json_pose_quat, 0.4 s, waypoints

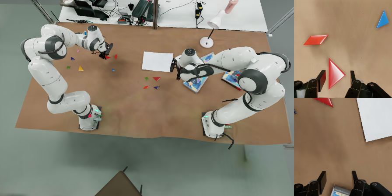R 361 -227 80, 0 1 -100, 97 -24 0, 51. L 560 466 45, 0 0 -100, -95 31 0, 51. Camera -209 18 1172, 31 2 -95, 6 -100 0
{"right": {"position": [0.361, -0.227, 0.080], "rotation": [0.004, -0.789, -0.615, -0.004], "gripper": 0.051}, "left": {"position": [0.560, 0.466, 0.045], "rotation": [0.000, 0.586, -0.810, 0.002], "gripper": 0.051}}

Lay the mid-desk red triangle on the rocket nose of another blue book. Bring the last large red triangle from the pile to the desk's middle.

{"right": {"position": [0.361, -0.102, 0.060], "rotation": [0.000, -0.712, -0.702, 0.001]}, "left": {"position": [0.570, 0.478, 0.038], "rotation": [-0.001, 0.576, -0.818, 0.000]}}
